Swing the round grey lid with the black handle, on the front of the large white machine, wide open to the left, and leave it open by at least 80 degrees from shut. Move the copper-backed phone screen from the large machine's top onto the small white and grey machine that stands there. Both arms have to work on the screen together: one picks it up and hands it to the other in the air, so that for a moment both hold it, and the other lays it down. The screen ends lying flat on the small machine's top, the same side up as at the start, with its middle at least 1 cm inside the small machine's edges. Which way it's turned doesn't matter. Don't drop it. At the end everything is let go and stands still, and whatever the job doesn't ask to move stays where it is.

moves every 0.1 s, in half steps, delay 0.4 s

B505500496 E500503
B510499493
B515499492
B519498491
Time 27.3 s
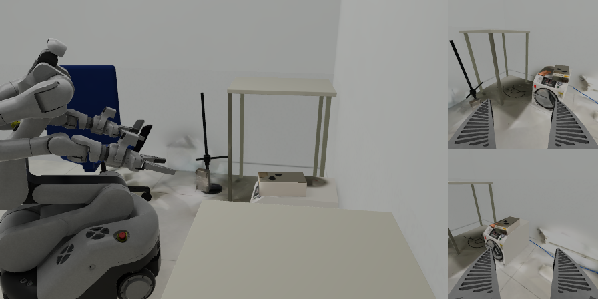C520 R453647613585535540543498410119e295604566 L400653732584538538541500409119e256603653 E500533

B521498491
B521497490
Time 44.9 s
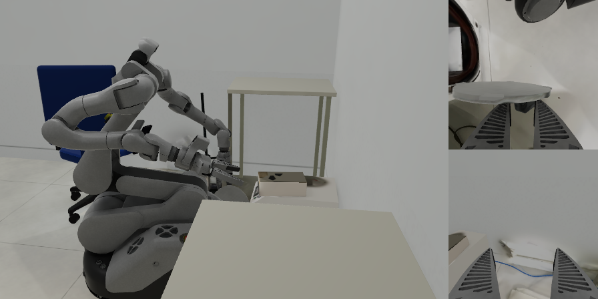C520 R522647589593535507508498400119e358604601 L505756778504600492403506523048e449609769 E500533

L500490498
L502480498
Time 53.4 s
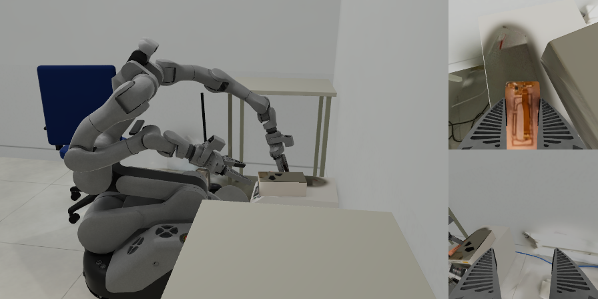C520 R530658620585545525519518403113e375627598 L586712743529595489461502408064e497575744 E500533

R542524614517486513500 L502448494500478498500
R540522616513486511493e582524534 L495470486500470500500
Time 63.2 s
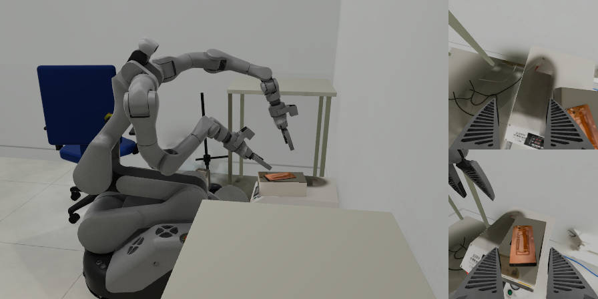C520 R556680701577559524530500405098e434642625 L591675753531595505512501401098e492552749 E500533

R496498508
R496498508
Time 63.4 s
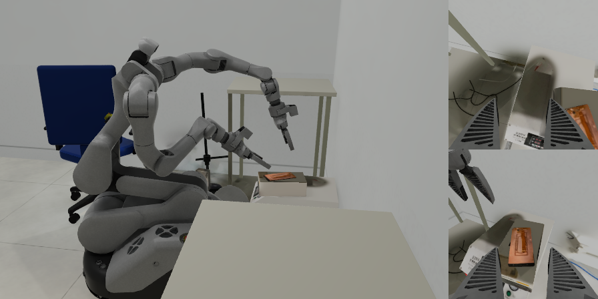C520 R555679700578558524530500405098e431642625 L591675753531595505512501401098e492552749 E500533

R496500504
R498500504
hold
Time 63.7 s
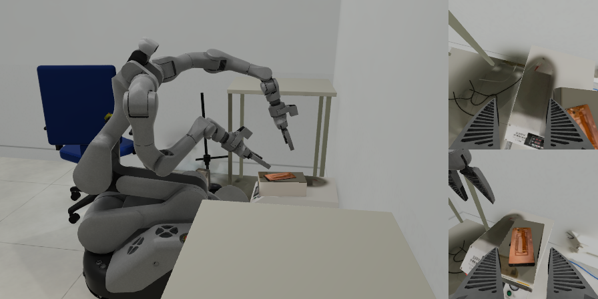C520 R555679700578558524530500405099e430642625 L591675753531595505512501401098e492552749 E500533

hold
hold
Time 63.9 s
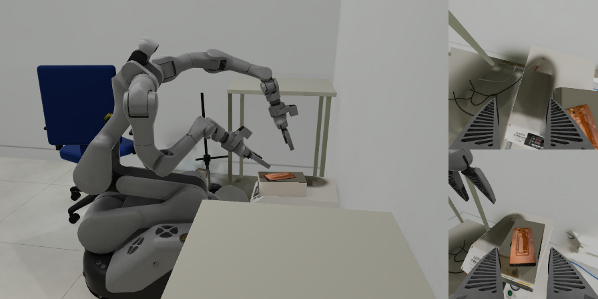C520 R555679701578558524530500405099e430642625 L591675753531595505512501401098e492552749 E500533

hold
hold
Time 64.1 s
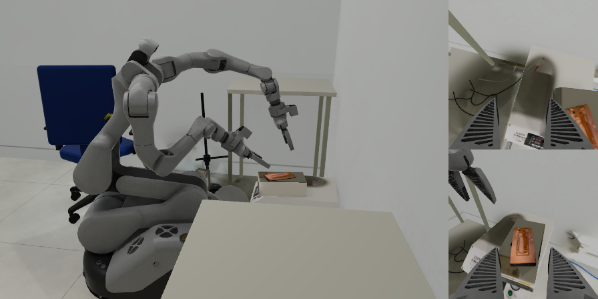C520 R555679701578558524530500405099e430642625 L591675753531595505512501401098e492552749 E500533

hold
hold
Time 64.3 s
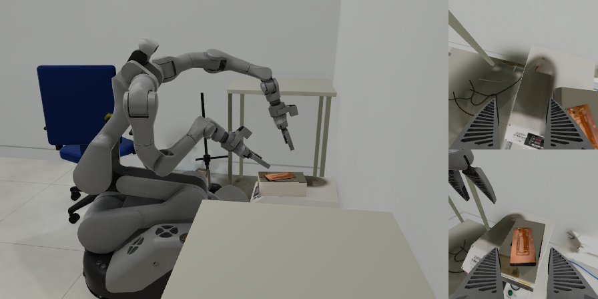C520 R554679701578558524530500405099e430642625 L591675753531595505512501401098e492552749 E500533

hold
hold
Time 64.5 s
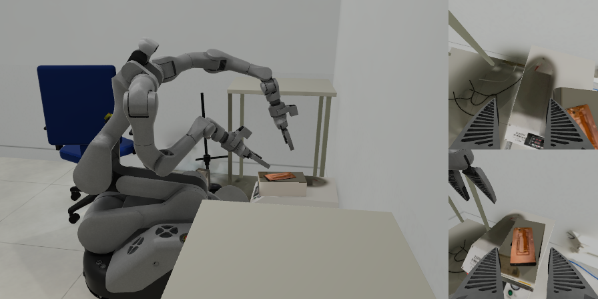C520 R554679701578558525530500405099e430642625 L591675753531595505512501401098e492552749 E500533

hold
hold
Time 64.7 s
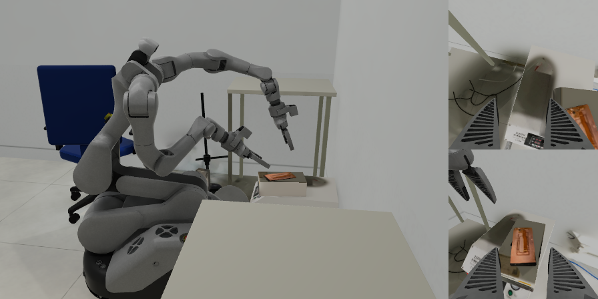C520 R554679701578558525530500405099e430642625 L591675753531595505512501401098e492552749 E500533

hold
hold
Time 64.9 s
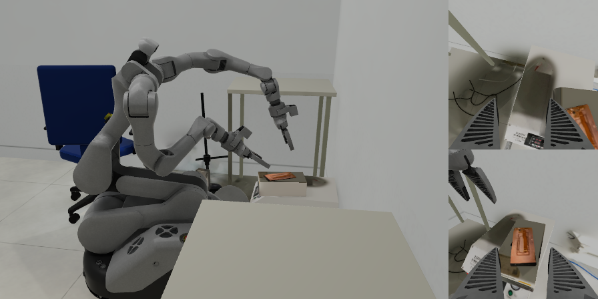C520 R554679701578558525530500405099e430642625 L591675753531595505512501401098e492552749 E500533

hold
hold
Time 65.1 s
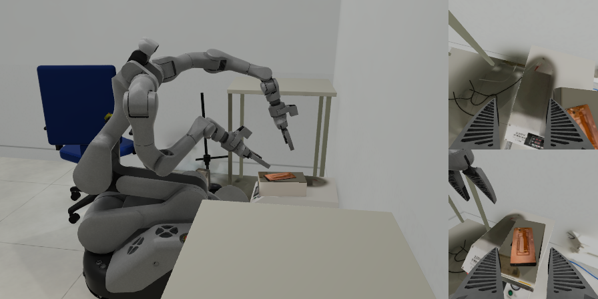C520 R554679701578558525530500405099e430642625 L591675753531595505512501401098e492552749 E500533

done
